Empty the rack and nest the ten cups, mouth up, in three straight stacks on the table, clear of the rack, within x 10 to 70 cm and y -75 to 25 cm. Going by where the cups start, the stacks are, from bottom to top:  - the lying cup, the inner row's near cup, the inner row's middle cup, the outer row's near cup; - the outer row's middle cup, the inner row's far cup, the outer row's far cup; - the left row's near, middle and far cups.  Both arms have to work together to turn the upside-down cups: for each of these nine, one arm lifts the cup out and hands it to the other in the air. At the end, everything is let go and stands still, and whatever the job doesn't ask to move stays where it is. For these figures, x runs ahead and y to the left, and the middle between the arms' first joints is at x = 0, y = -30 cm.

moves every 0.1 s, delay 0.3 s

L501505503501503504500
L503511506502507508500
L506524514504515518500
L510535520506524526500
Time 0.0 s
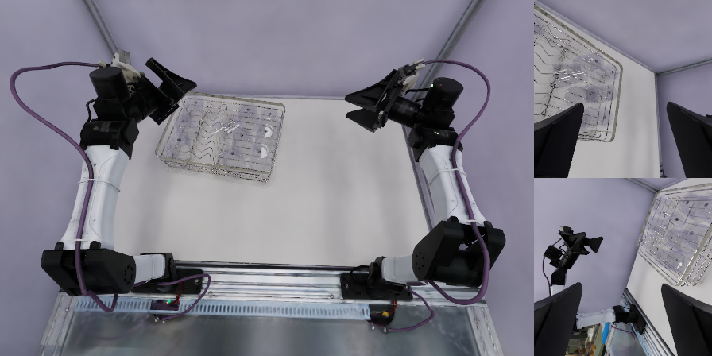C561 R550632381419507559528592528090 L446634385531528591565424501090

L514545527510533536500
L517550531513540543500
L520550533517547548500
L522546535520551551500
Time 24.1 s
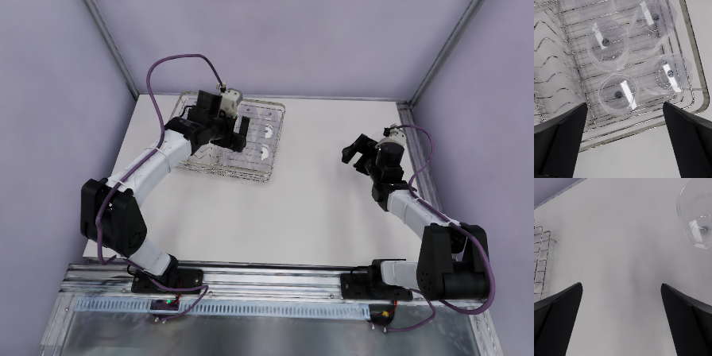C561 R574690385496540592589543486089 L472682385535567566590495456082

L503482508511502497500
L502486504508502498500
L501490501506501498500
L500493499504501499500
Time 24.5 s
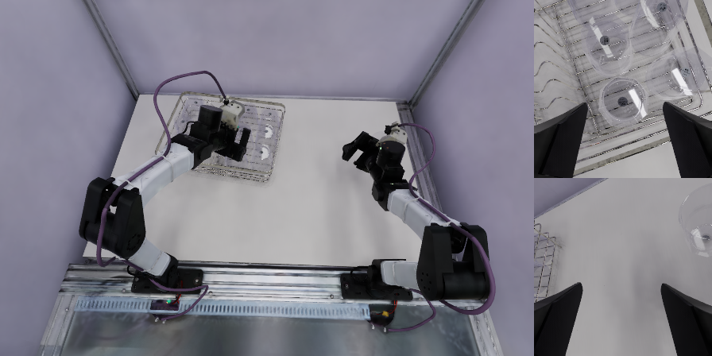C561 R574688386496537593589543487089 L472688387537561570588501452082

L500495498503501499500
L500497499
hold
L500503499
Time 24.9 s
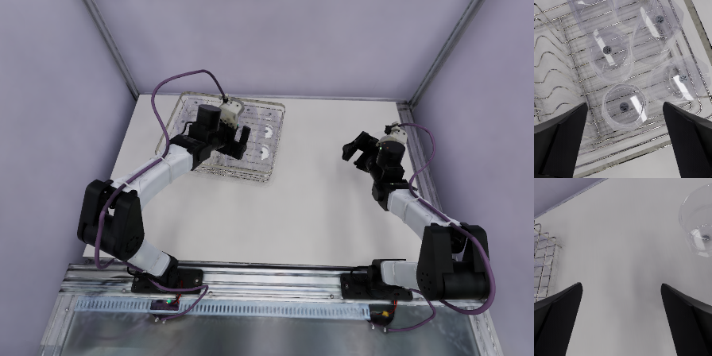C561 R574688386496537593589543487089 L472685388538557573588502452082

L500503499
L500502499
hold
hold
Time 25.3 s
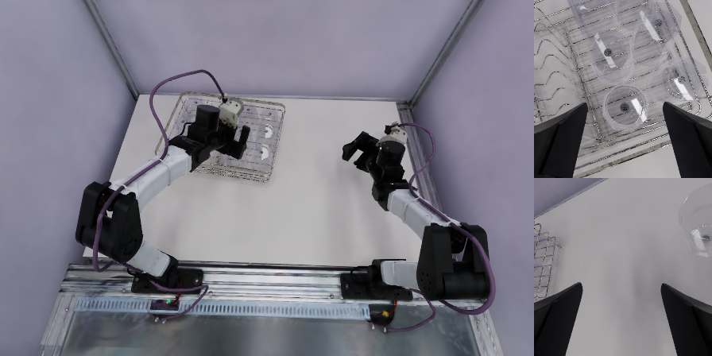C561 R574688386496537593589543487089 L472685388539555574587503452082

L499506500498500500500
L498511501497500501500
L497521501494500502500
L498531501492500503500
L499540501490500504500
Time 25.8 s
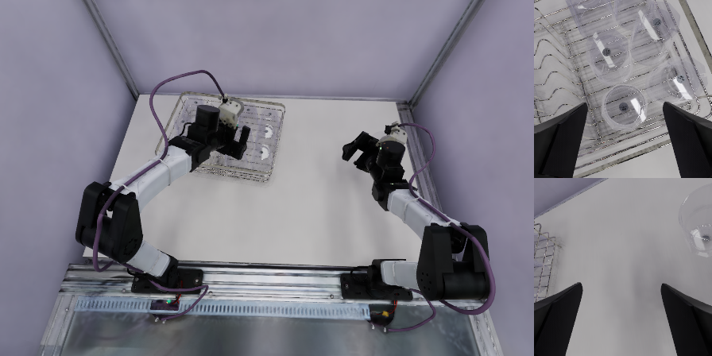C561 R574688386496537593589543487089 L473685388540555573587502451082

L500544501489500505500
L500538500490500504500
L500531500492500503500
L500520500495500502500
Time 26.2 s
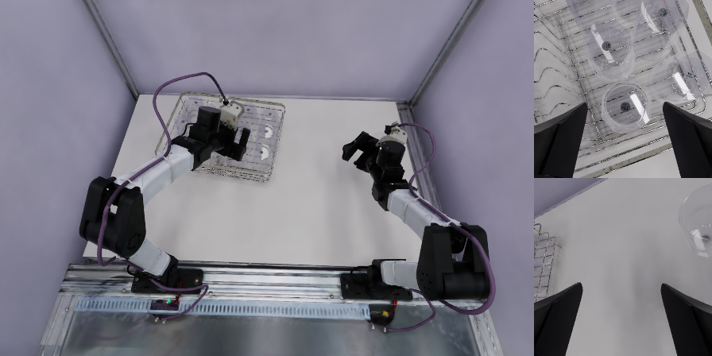C561 R574688386496537593589543487089 L472690388538560570587501451082

L500514500496500502500
L500510500497500501500
L500510500497500501500
L500510500497500501500
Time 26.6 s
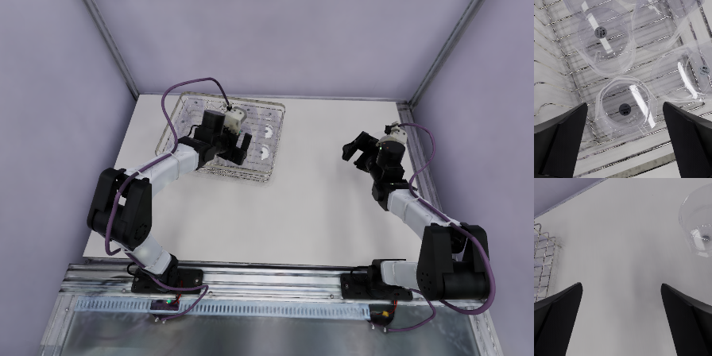C561 R574688386496537593589543487089 L472697388537565567587501451082

L500510500497500501500
L500509500
L500504500
hold
hold
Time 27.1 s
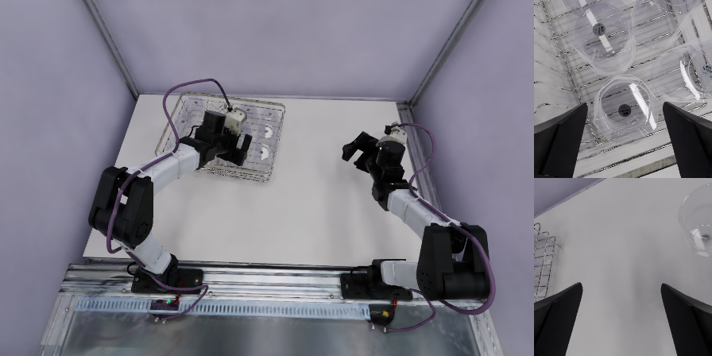C561 R574688386496537593589543487089 L472699388537566566587501451082

hold
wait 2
L500498500
L500498501
L500497501
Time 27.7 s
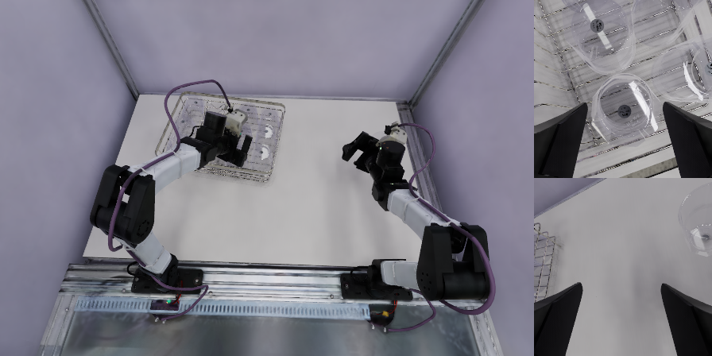C561 R574688386496537593589543487089 L472700388536567565587500451082

L500497501
L500497501
R498498500500500501500 L501497501501500500468
R496497500500499502500 L501498501501500500468
R491492499500499505500 L500497501501500500476
R486488499500498509500 L500496501501500500484
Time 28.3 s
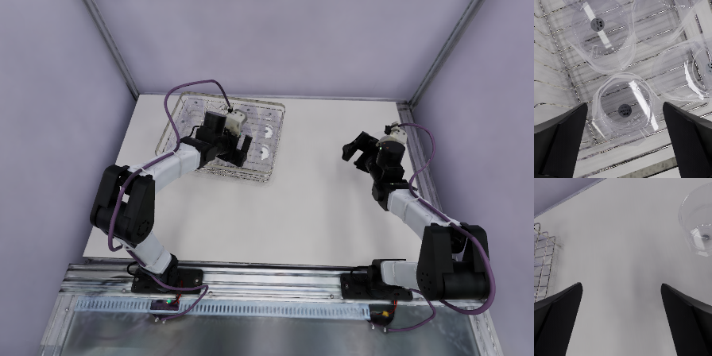C561 R574688386496537593589543487089 L472700388536567565587500451078

R478482498500497513500 L500484501501500500484
R472478497500496517500 L500473501501500500484
R466476495499495521500 L500454501
R462474494499495523500 L500439500
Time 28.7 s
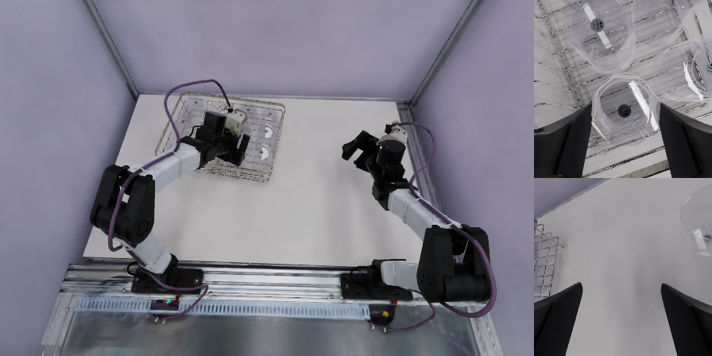C561 R573686386495537593588545487089 L472700388536567565587500451067

R459472493498494526500 L500431498
R456470493498494528500 L499430495
R455468493497494529500 L498439493
R453466493497494530500 L497450491
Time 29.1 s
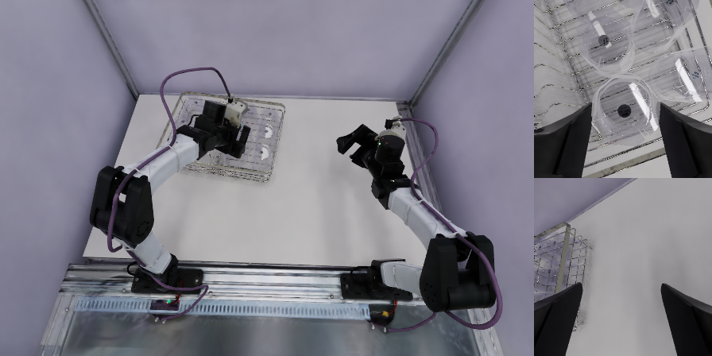C561 R565678386486533593581558491089 L472689389536568564587500451067

R452465492497493531500 L499461490496498493490
R453464492498493532500 L502468492494496486490
R454463492498493532500 L507473495490493473490
R454460493499494532500 L513472498488490462490
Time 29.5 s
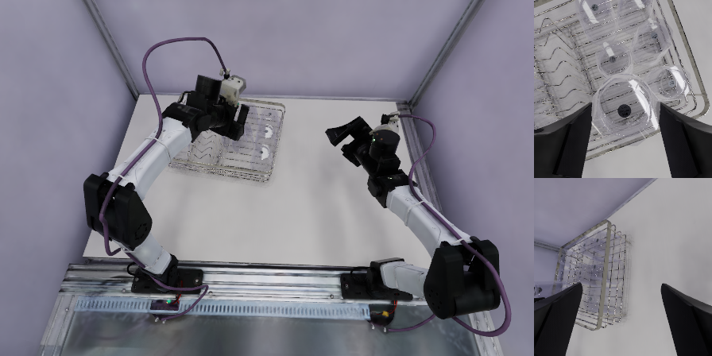C561 R553669385474527593566575496089 L473669390537565567587501451067

R455456495500494531500 L522470499486488449490
R456455497501494531500 L529467499486486441490
R460460498500495529500 L538466498487485434490
R463465500499496527500 L542464495487485430490
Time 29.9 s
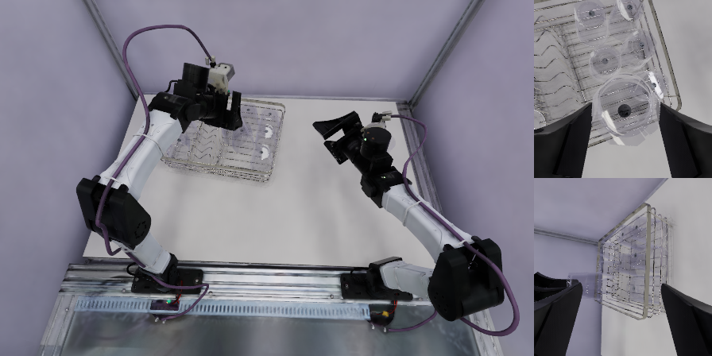C561 R540660383462520590544590498089 L473662390545562564588478459067

R468469500499497524500 L547460495490485430490
R472470501500498523500 L548455497492485431490
R478474502500498520500 L546454498495486437490
R481478503500499517500 L545453496498488443490
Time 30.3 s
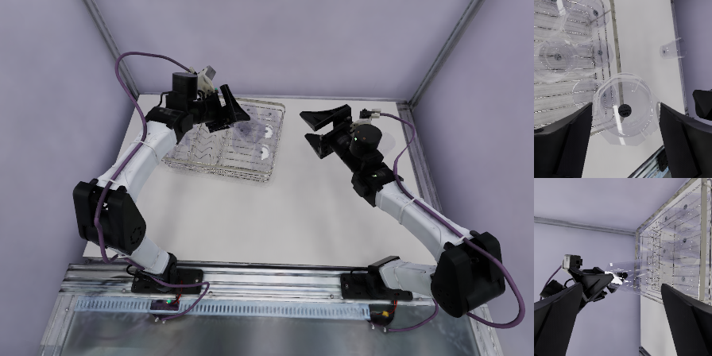C561 R527650381453509588521598502089 L481662388562546564568429484067

R487483503500499513500 L531453498501489456490
R491487503500500510500 L517456501504490467490
R494492503500500507500 L505464504505492478490
R496495503500500505500 L500476503505494486490
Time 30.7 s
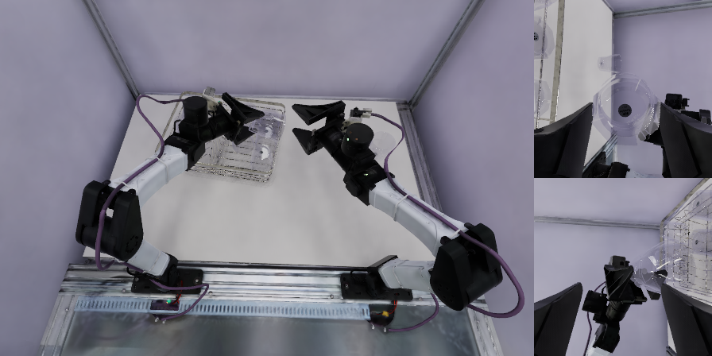C561 R520644381450501587506600502089 L495659386570521568525403504067

R495497502500499504500 L499485501503495491490
R494499501500498504500 L500491499503497494490
R494500501499498503500 L500493498502497495490
R494501500499498503500 L500494498503498496490
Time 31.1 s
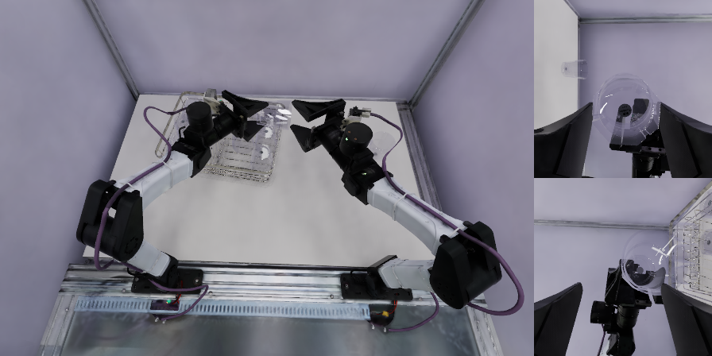C561 R520641381451498587502600503089 L499651386569507572506400504067

R495501499 L501493498503499496490
R495499497 L502491497503500497490
R496498497 L502490497503500498490
R495500496 L502492497
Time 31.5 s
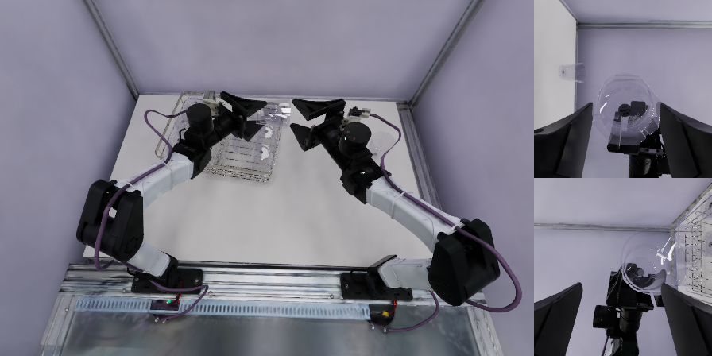C561 R520642383453498588500600503089 L498652387567506574504400505067

R495502496499497499500 L502494497
R495503496499497499500 L502495497
R495503496499497499500 L502496497
R495504496499497499500 L502497497
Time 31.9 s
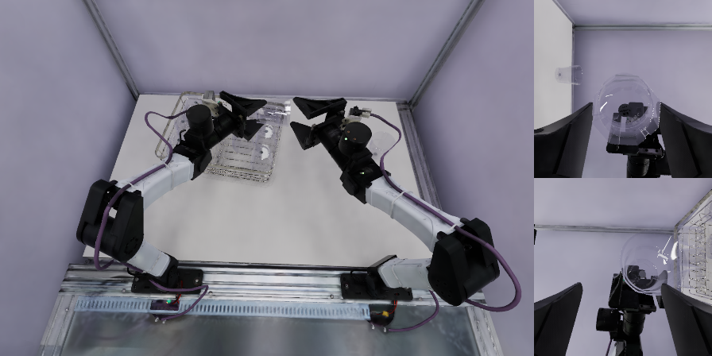C561 R520641383453496588498600504089 L498651387566504575502400504067

R495504496499497499500 L502497498
R496504497499497499500 L502498498
R496504497499497499500 L502498498
R496504497499497499500 L502498499
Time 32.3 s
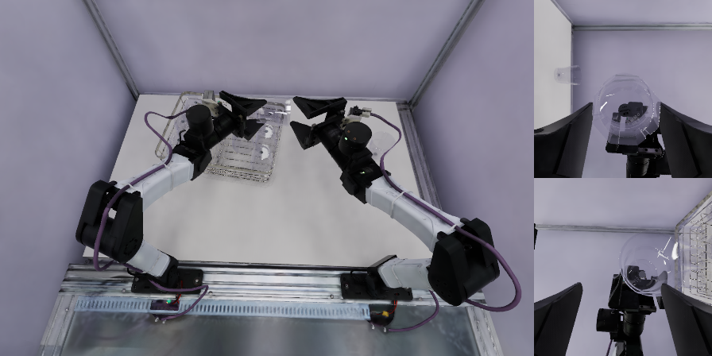C561 R520640383453495588498600504089 L498650387566503575502400503067

R496504497499497499500 L501498499
R496504497
R497504497
R497504498
R498504498
R498504499
R499504499
R499504500
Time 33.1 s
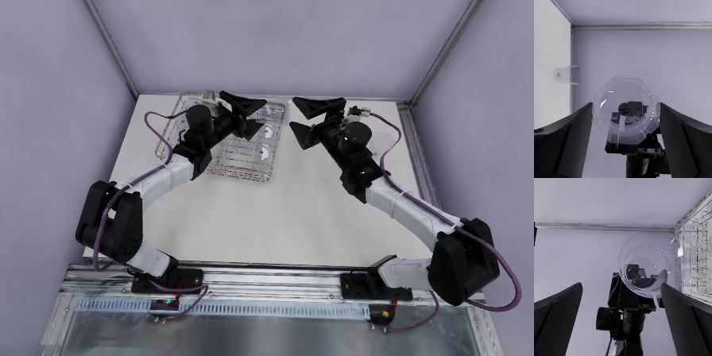C561 R520640382452495588498600504089 L498650387566503575502400503067

R500503500
R502503502
R503502503
R504502503
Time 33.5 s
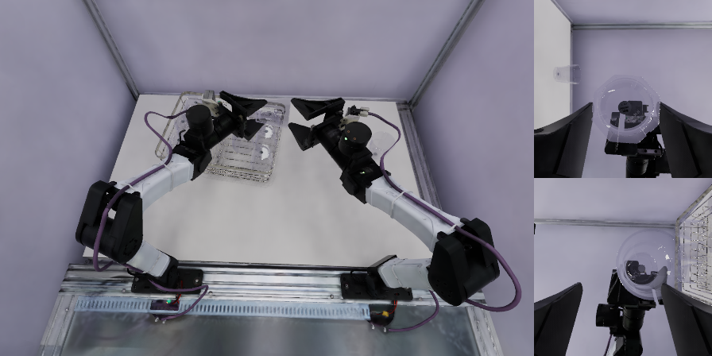C561 R518640382450496586498600504089 L498650387566503575502400503067

R504501504500503500500
R504501504500503500500
R504501504500503500500
R504501503500503500500
R504501503500503500500
R504501503500503500500
R504501503
R504501503
R503501503
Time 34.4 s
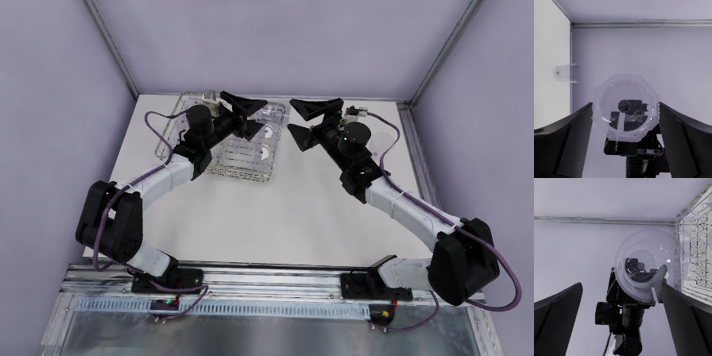C561 R518641381449496586498600503089 L498650386567503574502400503067

R503501503
R503510503
R503518502
R502527503
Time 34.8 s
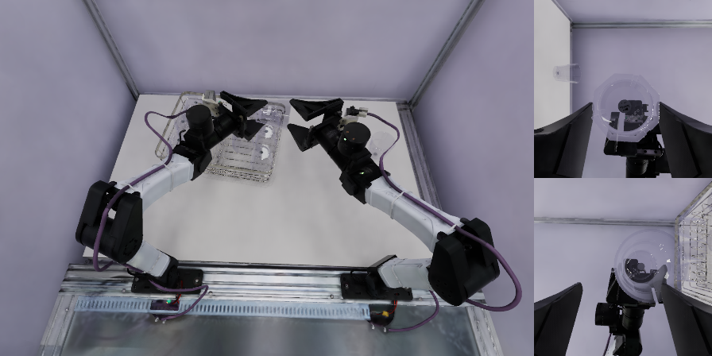C561 R518641381449496586498600503089 L498650386567503574502400503067

R500532504
R494523509 L499497501
R490516513 L500495501
R485514518497498498500 L501493500502501497490
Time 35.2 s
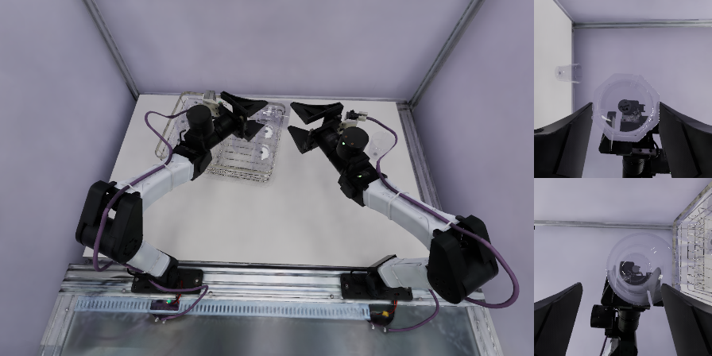C561 R519645382451495587497600504089 L498651386567504574503400503067

R482511520496498498500 L502492498502502497490
R482510516496497497500 L504491496502503497490
R484509510496496497500 L506492495502504497490
R487510502496495497500 L507493494502504498490
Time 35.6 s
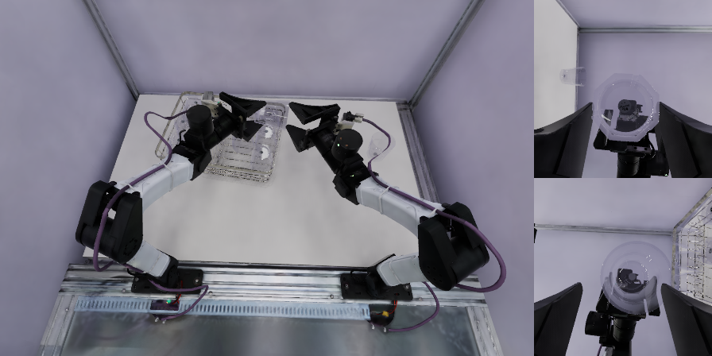C561 R518647387454492588496600507089 L497652388564506576504400505067

R488511499496494497500 L508493493502505498490
R489512498496494497500 L508495493502505498490
R489513498496494497500 L508495493502505499490
R489513497496494497500 L508496493501505499490
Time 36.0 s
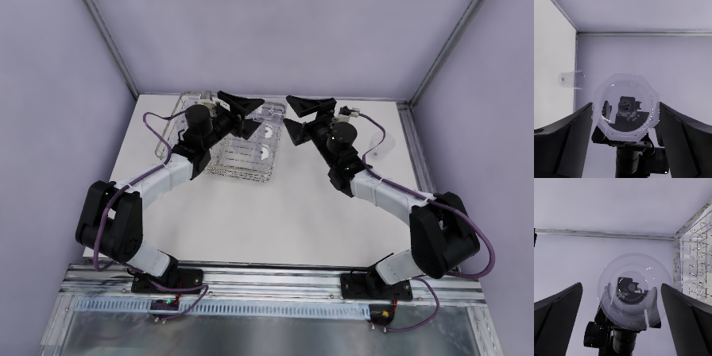C561 R516646391455492589496600507089 L496651389563505577503400504067

R488514497495494496500 L508497493501505499490
R488515497495494496500 L508497493501505499490
R489515497495494496500 L508497493501505499490
R489515498495494496500 L508497493501505499490
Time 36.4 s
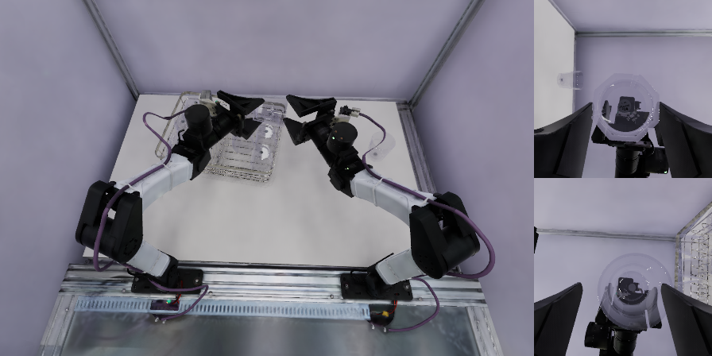C561 R516646391456491589495600508089 L496651389563504578503400503067

R488515497495494496500 L508497493501505499490
R488515497495494496500 L508497493501505499490
R488515497495494496500 L508497493501505499490
R489515497495494496500 L508497493501505499490
R489515497495494496500 L508497493501505499490
R489515497495494496500 L508497493501505499490
R488515497495494496500 L508497493501505499490
R488515497495494496500 L508497493501505499490
R488515497495494496500 L508497493501505499490
R488515497495494496500 L508497493501505499490
R489515497495494496500 L508497493501505499490
R489515497495494496500 L508497493501505499490
R488515497495494496500 L508497493501505499490
R488515497495494496500 L508497493501505499490
R488515497495494496479 L508497493501505499490
R489515497495494496479 L508497493501505499490
R489514497495494496484 L508499493500505499490
R488511496496494497500 L507502494499504500490
R489512496496494496500 L507502494499504500516
R489512496496494496500 L506502495499503501516
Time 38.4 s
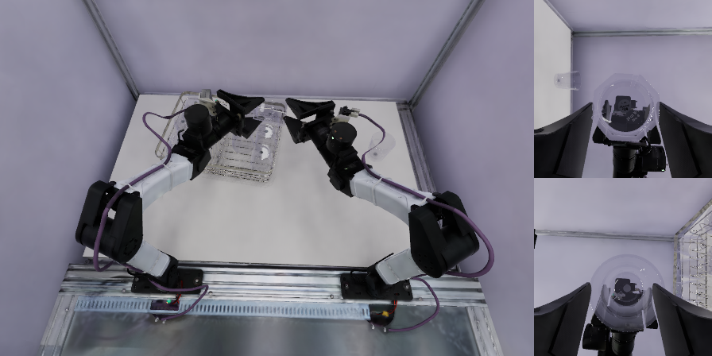C561 R516647391456492589496600507069 L496649388564502577502400502067

R489512496496494496500 L505503496499503501515
R498501500 L494511506497497503500
L492510507498496503500
L492510507498496503500
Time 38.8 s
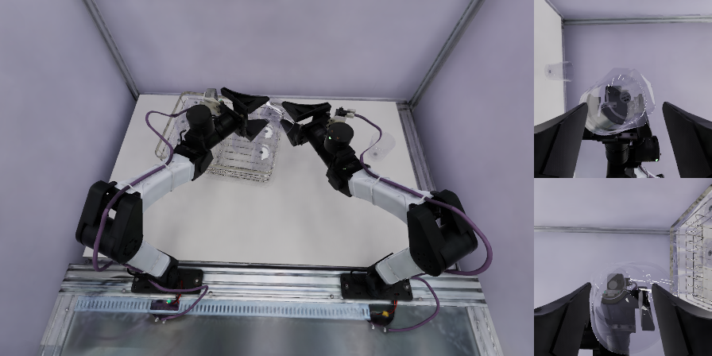C561 R514649390452496588497600503068 L500647385569500573499400500082

L493509507498496503500
R502500500 L492509506498496503500
R504499500 L491507505499496502500
R512497502 L485505503500496502500
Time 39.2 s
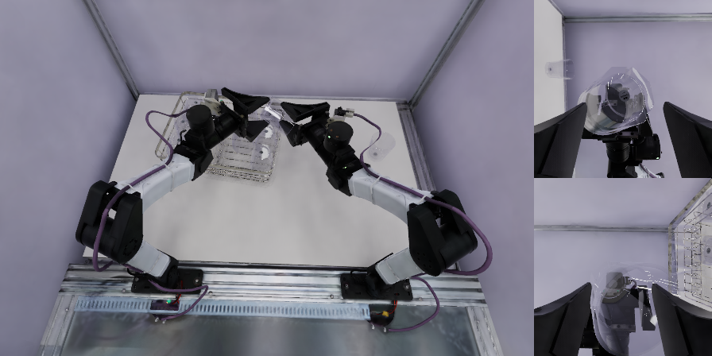C561 R513650390451497587498600502068 L500648385569500572499400501083

R520497503501503500500 L479504500500496502500
R538500506501505493500 L473508500502497506500
R555502508500507487500 L469512499503498511500
R578506513499511475500 L471522506507500523500
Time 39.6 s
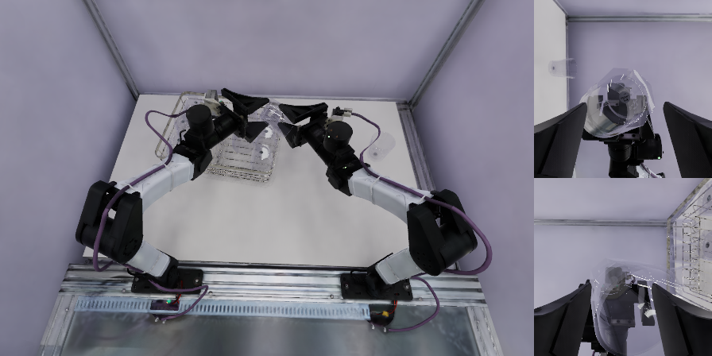C561 R511651389447498585499600501068 L500649385570502572500400503083

R592505514500513467500 L476538513508502534500
R603502517502513457500 L479560524509504549500
R609496520504512449500 L479577531509505559500
R611502522503512442500 L476595536508505567500
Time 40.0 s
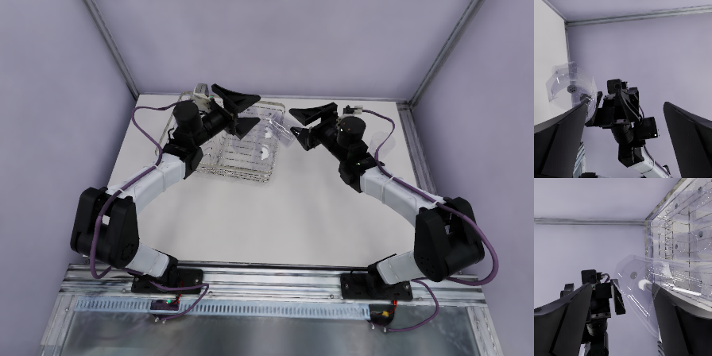C561 R523658390447513584515599493068 L493645385571499571507401492083

R613515521501512436500 L472605534508506573500
R610529522498513434500 L468607531508506574500
R611538525497514433500 L464604528509505575500
R606536525498515437500 L462597523508504570500
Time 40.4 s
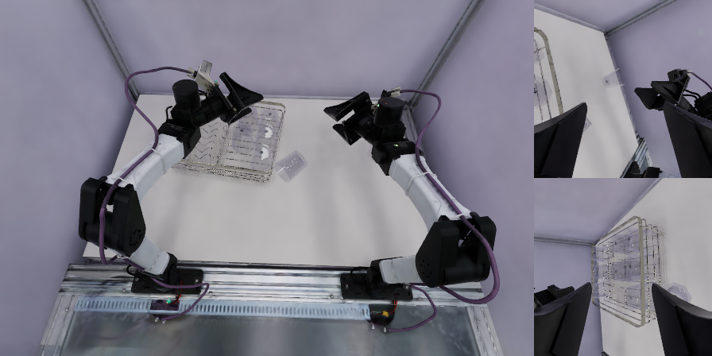C561 R552659395464536586555583489068 L491650394572514568546417468083

R602526525501515440500 L464590518506503566500
R589509525505515450500 L465576512503502554500
R578497524508514458500 L465564508500500544500
R561484521512513471500 L468551502497498532500
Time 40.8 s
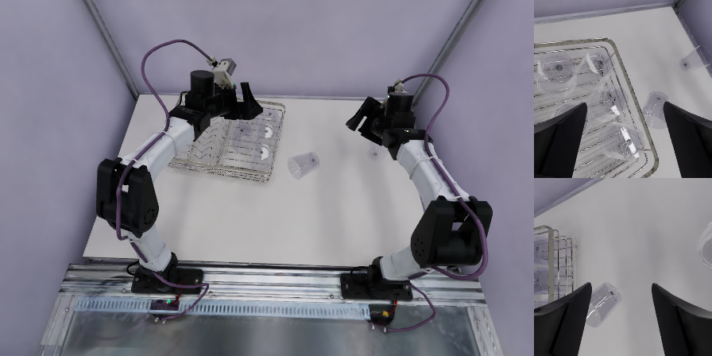C561 R575675398491558581590539482068 L486667405560537570579463452083

R548476517513513480500 L472542498495496523500
R538473513514513487500 L477537495493496517500
R533475510513513491500 L479536494491496513500
R531476509512513493500 L481536493490496512500
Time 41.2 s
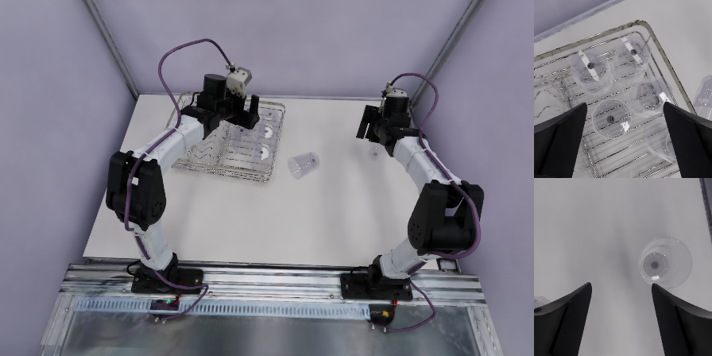C561 R587683402511561578598506482068 L482676410549547573584494447083

R529478508511513495500 L481536493490496511500
R527479507511512496500 L483533493490496510500
R522480506510510497500 L486527493492496507500
R514483504508507498500 L490518493494497504500
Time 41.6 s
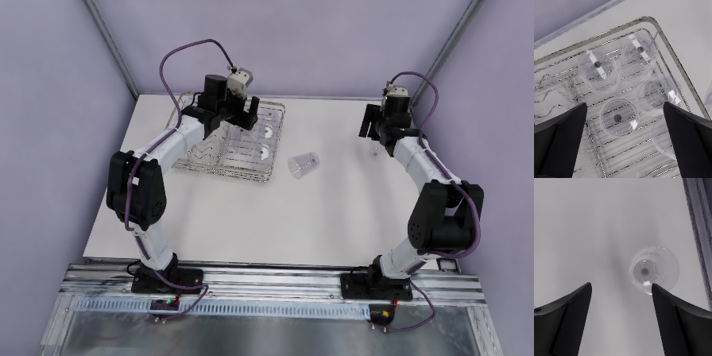C561 R590682403516558580598500480068 L481677410546549574585500447083

R507483504507505498500 L494510495496498502500
R502487503505502499500 L498507496
R500493501 L500505496
R497500500 L501503498
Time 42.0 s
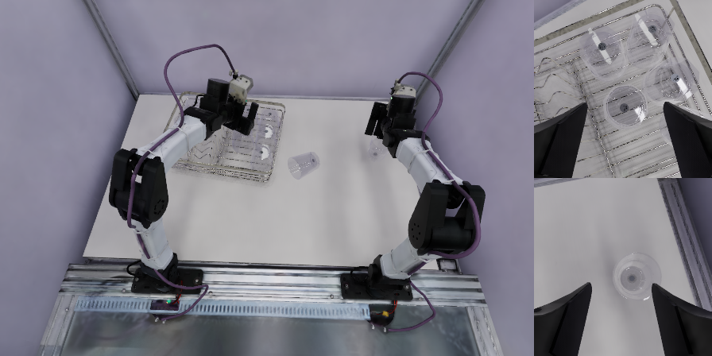C561 R596679404524553581596498473068 L478683409540556572586503449083

R497503499 L501502499
R497504499
R497504499 L502498500
R497504499 L501498500
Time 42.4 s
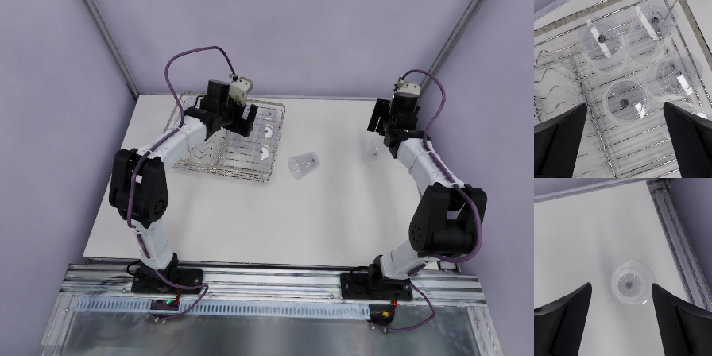C561 R598676404527549583596498471068 L477685408539558571586503450083

R497504499 L501498500
R497504499 L501498500
R497503499 L502498500
R497503499 L502498501
R498503499 L501498501
R498503499 L501498501
R499502500 L501498501
R499502500 L502498501
L501498501
L501498501
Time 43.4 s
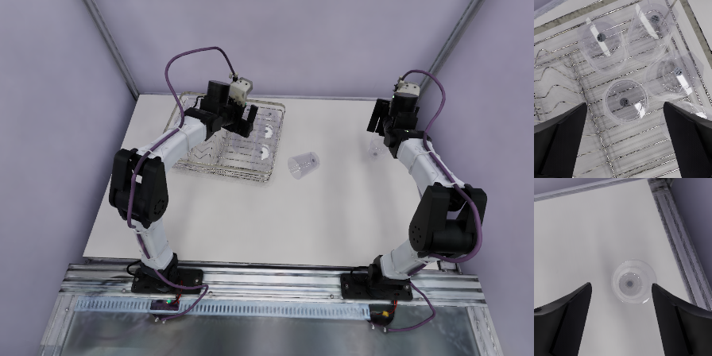C561 R597676404526550583596498471068 L477685408539559571586503450083

L501498501
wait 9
L508497497501503501507
L517494494502505501507
L538488487503510503506
L557482481505514505500
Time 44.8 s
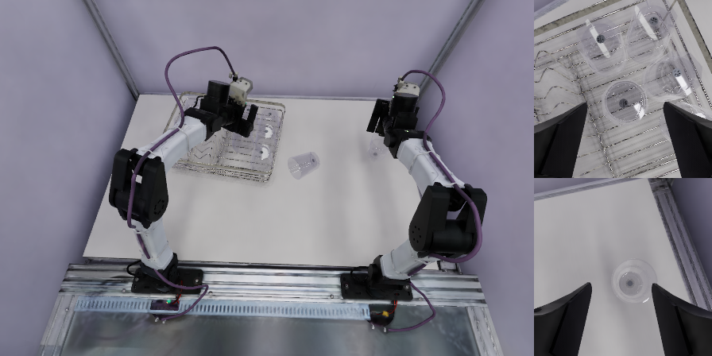C561 R597676404526550583596498471068 L477685408540558571586503450083

L576475475507519508500
L583472473508521510500
L582476472508521512500
L579483472506520514500
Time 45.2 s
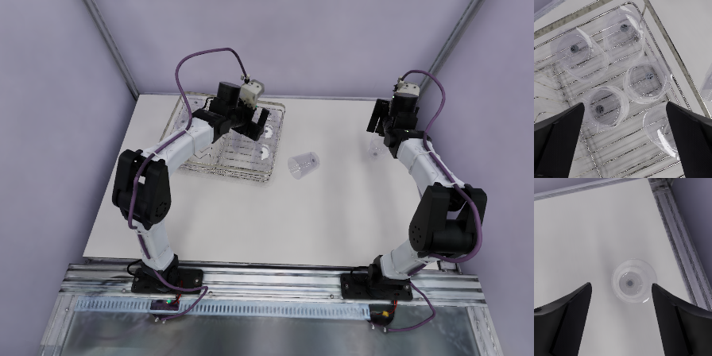C561 R597676404526550583596498471068 L489682404547557568581504441089

L570503474503518516500
L564519478501516518500
L545546485496512520500
L530564491493508521500
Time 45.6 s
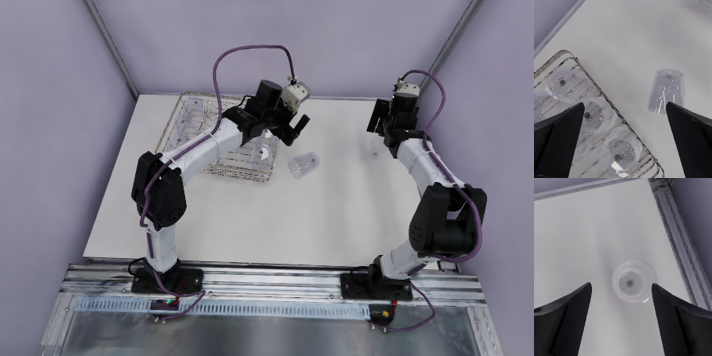C561 R597676404526550583596498471068 L519671394560552560564514424089

L510563497493504518500
L499551499494502515500
L493526501497500510500
L494507502500500506500
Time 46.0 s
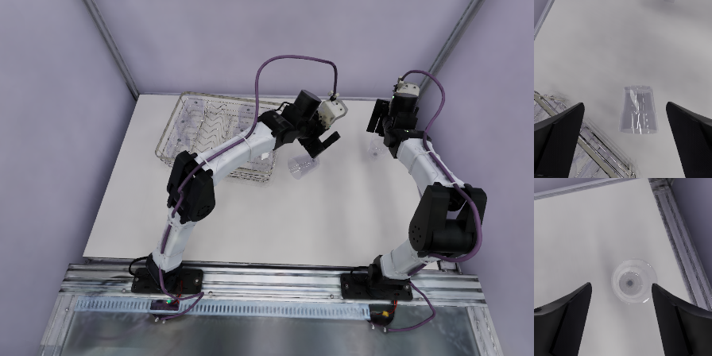C561 R597676404526550582596498471068 L538682388561561550549519415089

L495498503502500504500
L495498503502500504500
L495500502502500504500
L495499502502499504500
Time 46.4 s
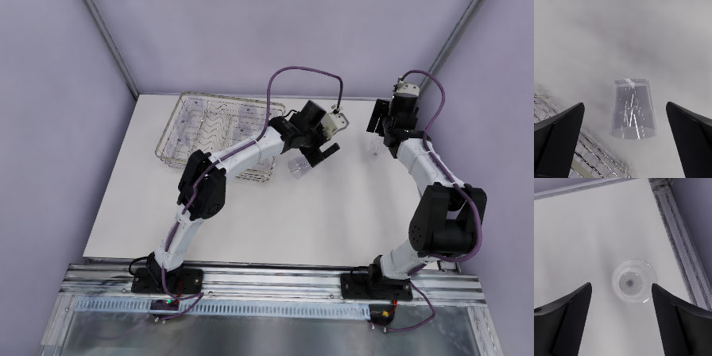C561 R597676404526550582596498471068 L538692388557569546547519414089

L495500502501499503500
L496501501
L498502501
L499502500
